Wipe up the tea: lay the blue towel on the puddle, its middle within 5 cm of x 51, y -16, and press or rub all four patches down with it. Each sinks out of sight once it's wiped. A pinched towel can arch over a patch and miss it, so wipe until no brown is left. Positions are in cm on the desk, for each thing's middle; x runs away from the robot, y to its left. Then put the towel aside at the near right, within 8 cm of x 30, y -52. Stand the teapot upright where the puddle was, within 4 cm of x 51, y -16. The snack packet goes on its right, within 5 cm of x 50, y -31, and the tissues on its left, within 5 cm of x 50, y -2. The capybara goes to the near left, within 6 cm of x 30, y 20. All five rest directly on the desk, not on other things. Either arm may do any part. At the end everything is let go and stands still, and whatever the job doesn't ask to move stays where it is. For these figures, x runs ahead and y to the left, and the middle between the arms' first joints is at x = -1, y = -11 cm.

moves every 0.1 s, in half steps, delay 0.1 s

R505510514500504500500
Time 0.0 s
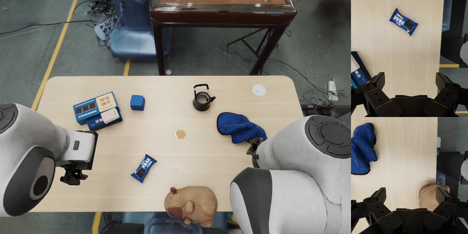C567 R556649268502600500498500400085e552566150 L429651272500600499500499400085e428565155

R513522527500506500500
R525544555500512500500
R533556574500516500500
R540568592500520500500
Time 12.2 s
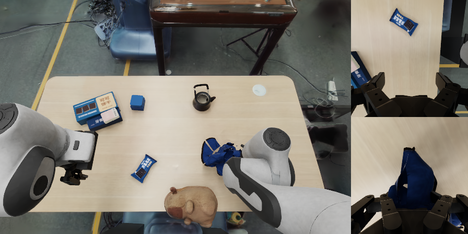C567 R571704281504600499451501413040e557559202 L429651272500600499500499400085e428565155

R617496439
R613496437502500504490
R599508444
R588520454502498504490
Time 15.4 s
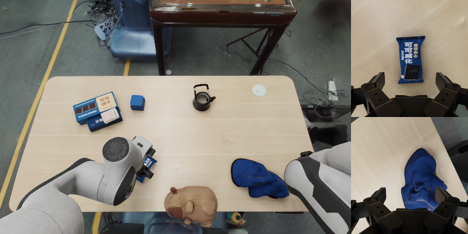C567 R608687270500600500451500413085e562558183 L460707275500600500584500446085e437559201

R498500506 L504506504
R498504502
hold
hold
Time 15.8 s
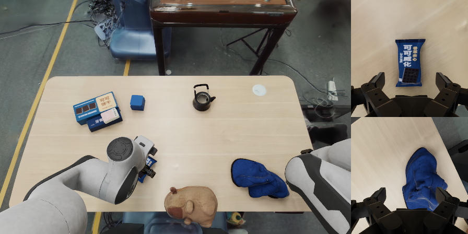C567 R608686271500600500451500413085e562558183 L461708276500600500585500447085e437559204

hold
hold
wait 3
L502518504
L502536506
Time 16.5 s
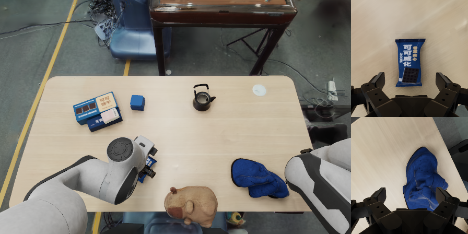C567 R607686271500600500451500413085e562558184 L461708276499600500585501447085e436560206

L504558508
L502564508
L500552508
L500538506
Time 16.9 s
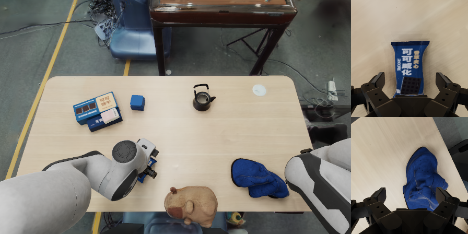C567 R607686271500600500451500413085e562558184 L462719277500600500585500447085e434563219

L502516504500500500460
L502506502500498500460
L498500502500498500460
L498500502500500500460
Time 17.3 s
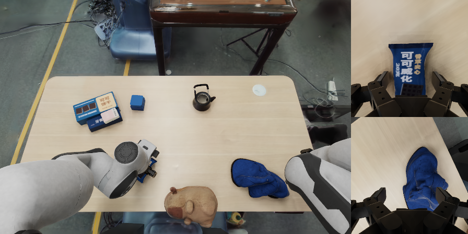C567 R607686271500600500451500413085e562558184 L462723277500600500585500448067e433566225

L500500500500500500460
L500502498500500500460
L500502500500500500460
L504484502500500500460
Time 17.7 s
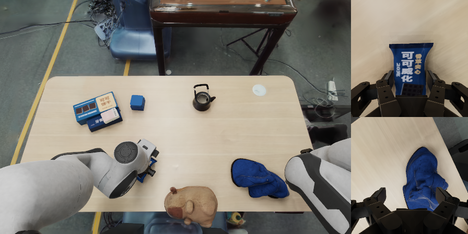C567 R607686271500600500451500413085e562558184 L462723277500600500585500448054e434565224

L508468504
L529444515
L549432524
L586456540
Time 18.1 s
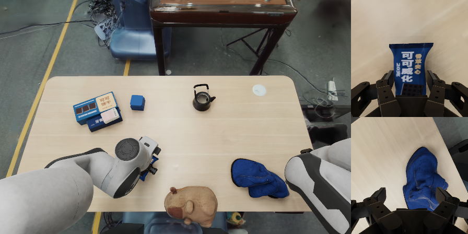C567 R607686271500600500451500413085e562558184 L466716279500600501585500448054e435564219

L604482553
L613504559
L609504561
L607498561
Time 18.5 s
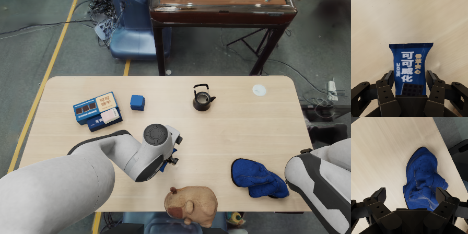C567 R607686271500600500451500413085e562558184 L488712289501600500585499448054e439567225

L609498559
L609502561
L607500563
L607498561
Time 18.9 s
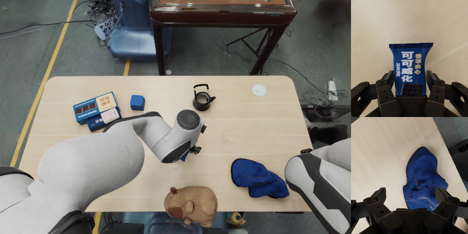C567 R607686271500600500451500413085e562558184 L511712301501600500585499448054e447575236

L607498559
L592506554
L580514548
L554530535
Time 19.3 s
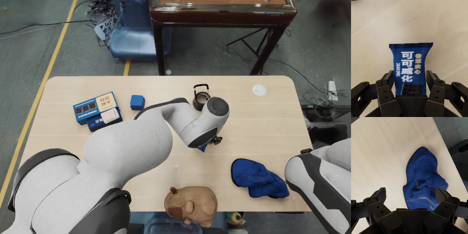C567 R607686271500600500451500413085e562558184 L532713311501600500585500448054e456587245

L539542526
L519540517
L511530513
L506510508500500500531
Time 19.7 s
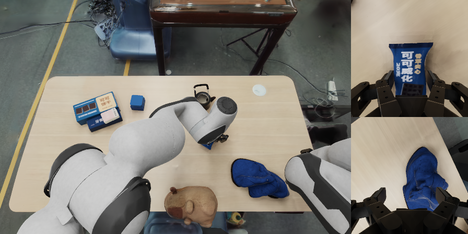C567 R607686271500600500451500413085e562558184 L539721315500600500585500448054e462596250

L502500504500500500531
L500496504500500500531
L500496502500500502524
L500496502500500502515
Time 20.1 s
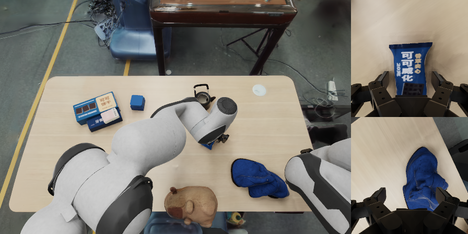C567 R607686271500600500451500413085e562558184 L540722316500600500585500448075e463597251

L500496502502500500505
hold
hold
hold
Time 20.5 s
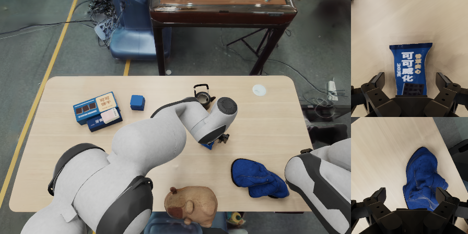C567 R607686271500600500451500413085e562558184 L540722316500600500585500448085e463597250

hold
hold
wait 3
R489502512500498500500 L500480500
R479504525498494500500 L500460500
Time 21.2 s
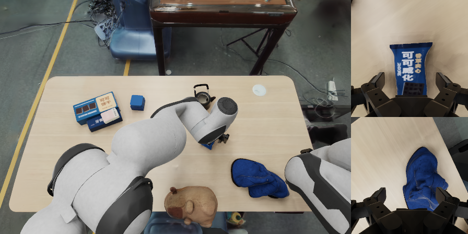C567 R607686271500600500451500413085e562558185 L540721316500600500585500448085e463596250

R456508550496490500494 L490422502
R443510567494488502494 L482400499
R426512585494486502490 L429426511498510500500
R422512592492484502495 L385466517496518500500
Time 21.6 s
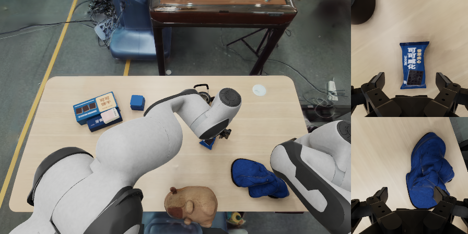C567 R597688282499600497458497409078e561559193 L537705317499600502585501447085e458588246

R417512596492484502491 L357502521496516498500
R417512596492484502495 L367498524498516496500
R421512596492482502489 L377488516500518498500
R420512594492482504494 L375488518500518498500
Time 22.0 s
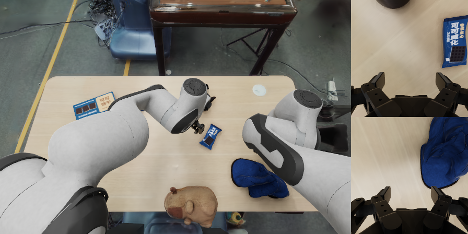C567 R580691303500600492471493405068e558562211 L508703323499600500577501437085e446580242

R419512596492484504489 L369494522500516498495
R421512596492484502495 L369494522498516498495
R421512596492482502489 L373492522498516498495
R419510598492482502494 L373492524500518498500
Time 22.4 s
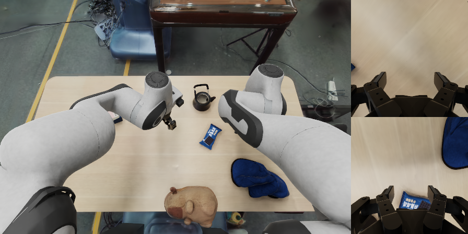C567 R562694323500599487483487402057e552570229 L480701327499600500569501428080e436575239

R419510596492482504489 L371492524500518498500
R421510596490482502495 L373494522500516498500
R428510591492484502490 L373492522500516498500
R434508585492486502495 L371492524500518500500
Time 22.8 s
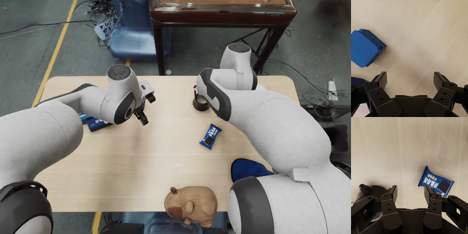C567 R545697342500598482497482402047e547584244 L452700333500600501560501420079e427573237

R447504568494488502493 L379494522498516498500
R457502558494490500500 L387492523498514498500
R470500541496492500500 L411496522498512498500
R479500531496496500500 L425498519500510498500
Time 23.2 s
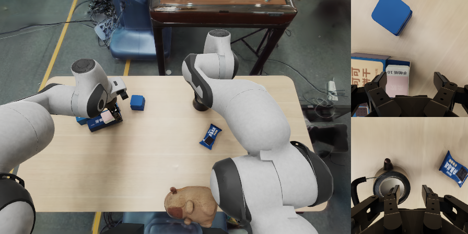C567 R533699356501598478505478403039e543599255 L426698337499600500551501414079e420573236

R493498514 L453500514500508498495
R500496506 L463498510500506498495
R502496498 L486500505
R502496498 L498500504
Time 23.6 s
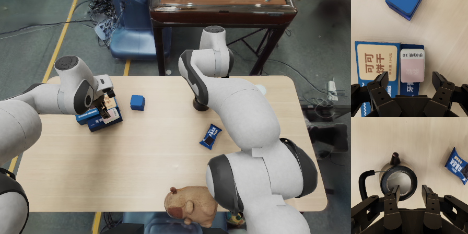C567 R531699359502597477507477403039e543605258 L415698339500600501546501411074e417574237

R502496498 L504502502
R502496498 L504502502
R502496498
hold
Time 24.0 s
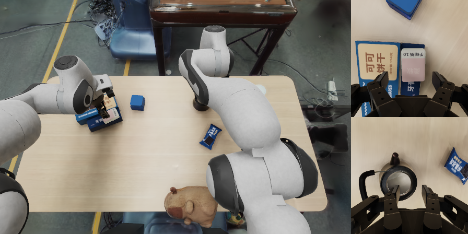C567 R531699359502597477506477403039e543604258 L415698339500600501546501411074e417574237

hold
hold
hold
hold
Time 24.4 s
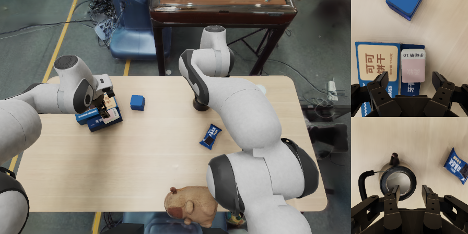C567 R531699359502597477506477403039e543604258 L415698339500600500546500411074e417574237

R500518494500494500500
R501538486500488500500
R501562482502492500500
R503568482
R503554486
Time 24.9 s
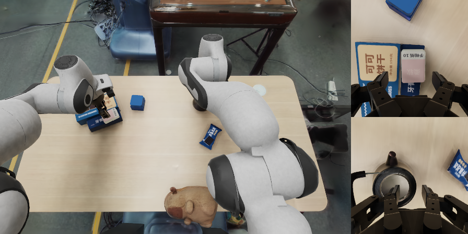C567 R532708356503597477511477403039e543604258 L415698339500600500546500411074e417574237

R500538492
R500516500500498500461
R500506502500498500461
R500502504500500500463
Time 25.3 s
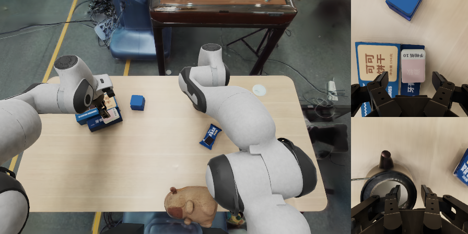C567 R532714354503597477512477403032e542605258 L415698339500600500546500411074e417574237

R500502502500500500472
R500502502500500500481
R500500502500500500486
R500500502500500500486
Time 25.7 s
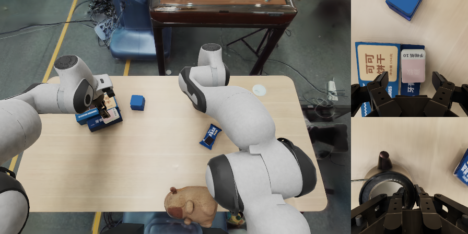C567 R532715354503597477512477403014e542605259 L415698339500600500546500411074e417574237

R500500502500500500486
hold
hold
R498482494
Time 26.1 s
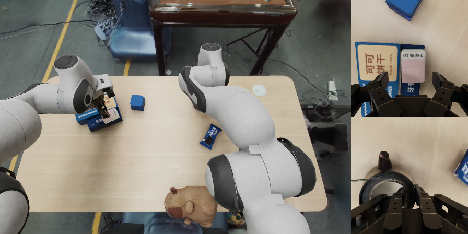C567 R532714354503597477512477403014e542604258 L415698339500600500546500411074e417574237

R494462490
R476440461
R459432436
R436460403
R429488391
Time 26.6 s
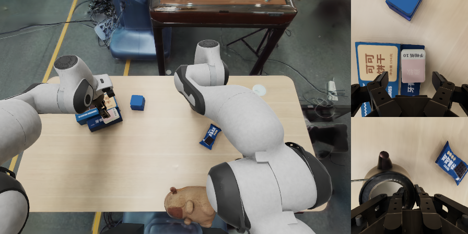C567 R526704345503597477512477404014e541594251 L415698339500600500546500411074e417574237

R427506383
R431502387
R438502401
R446510411
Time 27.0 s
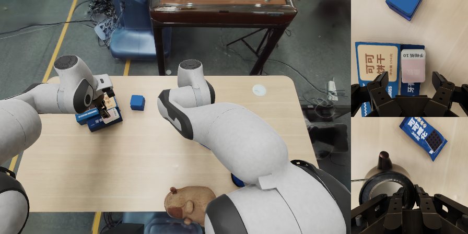C567 R510704323503597477512477404014e537581240 L415698339500600500546500411074e417574237

R463534438
R474546457
R489544479
R492536490
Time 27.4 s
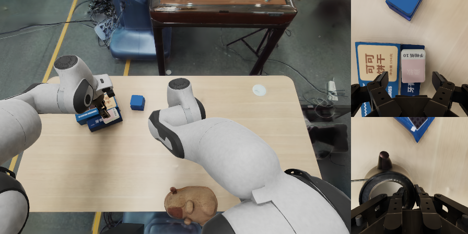C567 R503711311503597477512477403014e535578236 L415698339500600500546500411074e417574237

R496514498502500502524
R496502498500500502524
R498498496500500500524
R500500496500500500516
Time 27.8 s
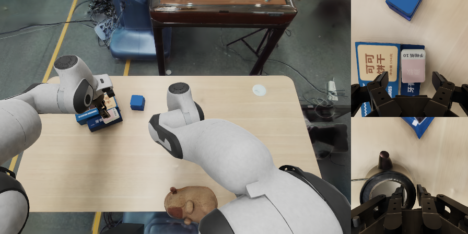C567 R502714310502597478512477403026e534579237 L415698339500600500546500411074e417574237

R500500496500500500508
hold
hold
hold
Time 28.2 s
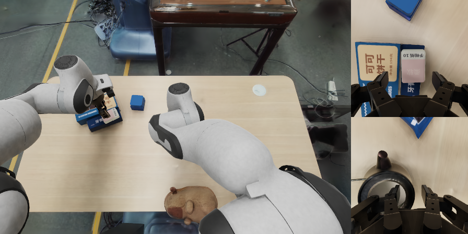C567 R502714310502597477512477403038e534579237 L415698339500600500546500411074e417574237

hold
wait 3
R500482504 L504514496
R498464508 L508528492500496500500
R501426514 L508546492
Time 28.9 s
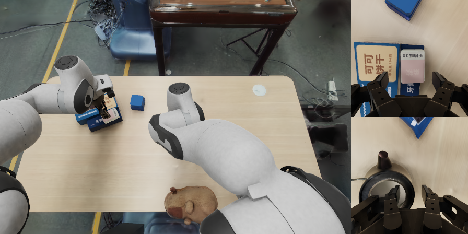C567 R502712310502597478512478403038e535578236 L416699339501600500547500411074e416575238

R503404518 L506554494
R542414504 L500544498
R575438483 L498532500
R587470474 L498512502500498502460
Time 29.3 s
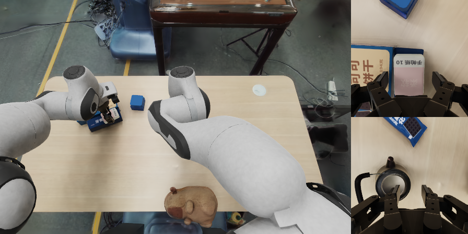C567 R507695312503597478512478403038e539572229 L417709338501600500548500412074e416578242

R569474477 L500504502500498502460
R541482484 L500500502500500502460
R533488485 L498500500500500502460
R516496493 L496500500500500502460
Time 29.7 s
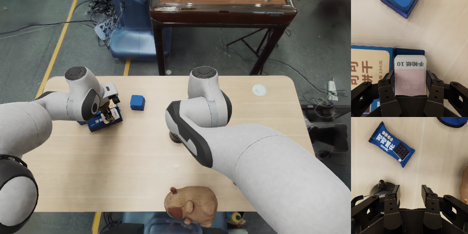C567 R520690308502597478512478403038e544567222 L417710338501600500548500412047e416579242

R506498498 L498502500500500502460
L498500500500500502460
L500500500500500500460
hold
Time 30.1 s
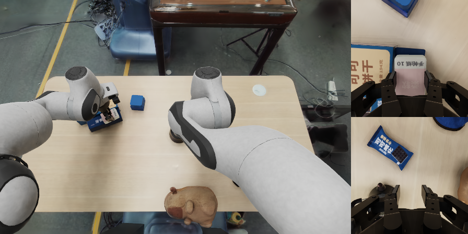C567 R522690307502597478512478403038e544567221 L417710338500600500548500412044e416579242

hold
L504482498
L510466494
L537444482
L561440469
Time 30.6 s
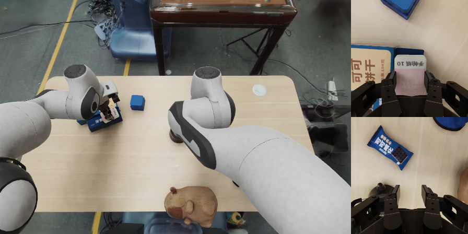C567 R522690307503597478512477403038e544567221 L418706338500600500548500412044e417577240

L594468454
L611498447
L617518443
L615514447
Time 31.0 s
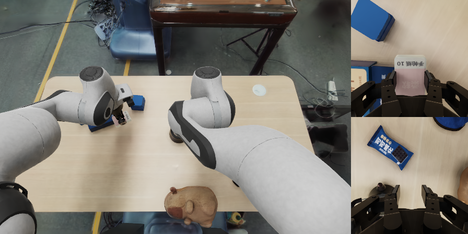C567 R522690307502597477512477403038e544567221 L438701329500600499548499412044e424571233

L602510453
L594514456
L570532467
L551544474
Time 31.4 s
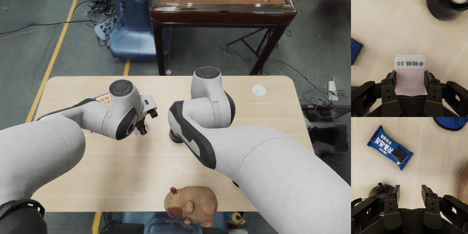C567 R522690307502597477512477403038e544567221 L460704319500600500548499412044e431570232

L531558487
L522562493
L510548498
L506534500
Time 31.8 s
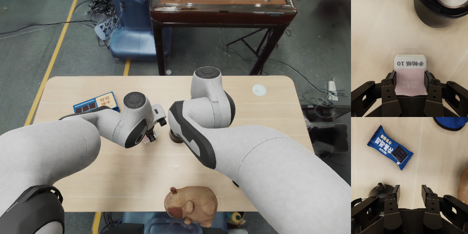C567 R522690307502597477512477403038e544567221 L466716315500600499548499412044e433573237

L502514502502500502531
L502506500502500500531
L502500500500500500531
L500500500500500500523
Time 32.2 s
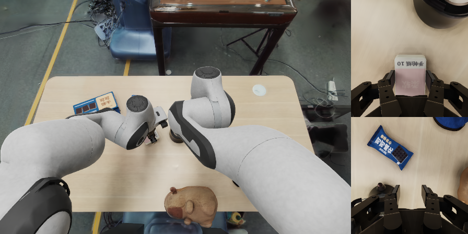C567 R522690307502597477512477403038e544567221 L467719315500600500548500412056e434575240

L500500500500500500514
L502500500500500500505
hold
hold
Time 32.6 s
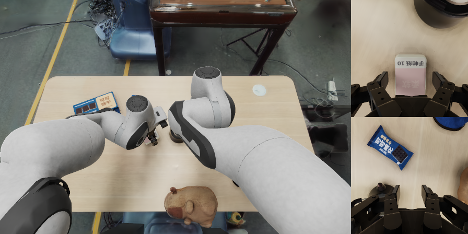C567 R522690307502597477512477403038e544567221 L467719315500600500548500412074e434575239

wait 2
R507502484496502502500 L500480500
R513504469492504502500 L500462500
R531508437488506505505 L500422492
R540510418484506507505 L499398482
R551514396479508511508 L507422428484510489500
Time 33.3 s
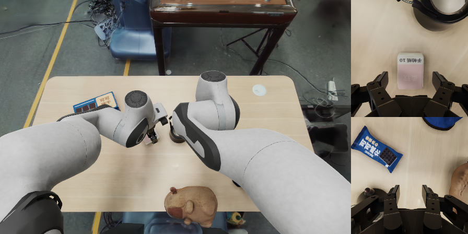C567 R526691299499595470509470405041e546566219 L467709315500600500548500412074e433571234

R553514390475510511505 L517462383469518479500
R553516386475510511508 L523496359463520472494
R553514388475510511505 L520492369469520475494
R547514396477510511507 L522484365469520477491
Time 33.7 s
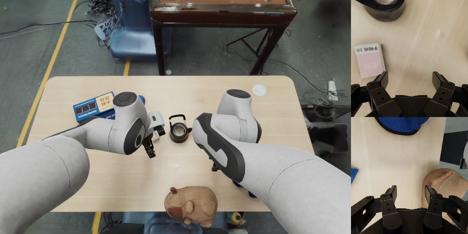C567 R537694276489588453506454412050e550563213 L471701292512597479535476410072e433564220

R546512404480508509500 L520486363469520477500
R538510424486506507505 L518492375471518477494
R529508435488506505500 L515494385473516479500
R520504453490504504500 L514494405477514483500
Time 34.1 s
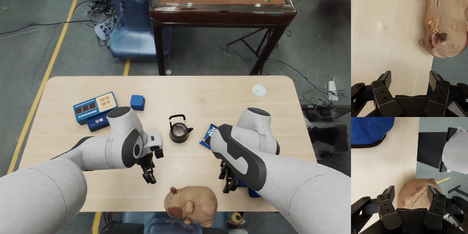C567 R546697257481579442504442419057e554561210 L476699265523586455516451414063e435561212

R518504465492502504500 L512492420481512487500
R509502484 L509494444488508489500
R504500494 L506496458492506492500
L501498480
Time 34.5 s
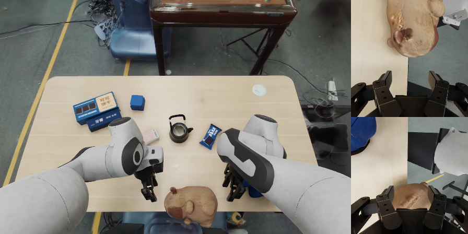C567 R548698252478576439504438422058e555561209 L478698250527577443505439421062e436560209

L500498492
hold
hold
hold
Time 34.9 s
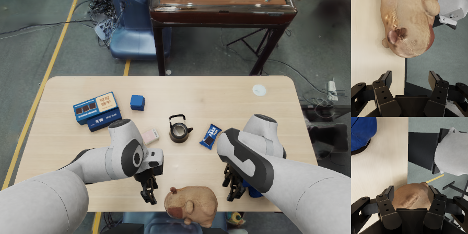C567 R548698252478576439504438422058e555561209 L478697248527577442503439421062e436560208

hold
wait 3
R499514488 L504512490
R495526478500502500500 L509526482
R490546461 L516548465
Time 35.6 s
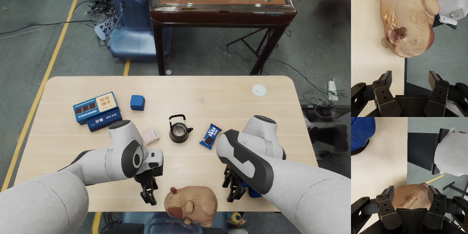C567 R548699250478576439504438422058e555561209 L478699247527577442503439421062e436560209

R484558457 L520560459
R478558457 L524558459
R476550465 L526548467
R471530481 L531528481
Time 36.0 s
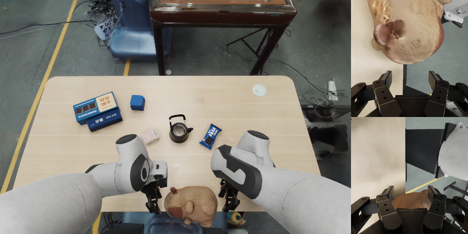C567 R545709241478576439503438422058e554562212 L482709239527577442503439421062e437562215

R468518489 L535518490
R466508494 L536508498
R468504497 L534504502
R480502501 L522502501
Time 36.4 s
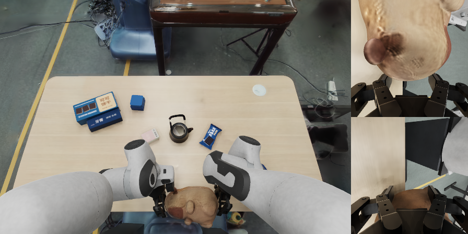C567 R540713238478576439503438422058e552563214 L488713236527577442504439421062e438564219

R484502503 L516500501
R486502503 L514498501
R486502501 L514498501
R486502501 L514498501
R486500503 L514498501
R486500503 L514498501
R486500503 L514498501
R479484511 L512480509
R475466517 L509464516
